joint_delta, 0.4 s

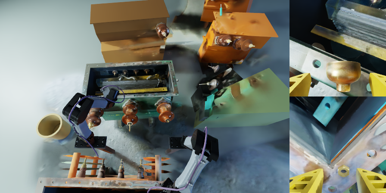R joints 152 96 64 -56 0 21, -259 -185 838, -3 2 -100, 76 65 -1, 37. L joints -27 104 40 3 -36 -44, 355 253 774, 62 34 -70, 46 -89 -2, 68. Camera -145 -42 1767, 45 0 -89, 1 -100 1

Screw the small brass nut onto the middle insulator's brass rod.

R496515473517499506495 L514525514522522524493
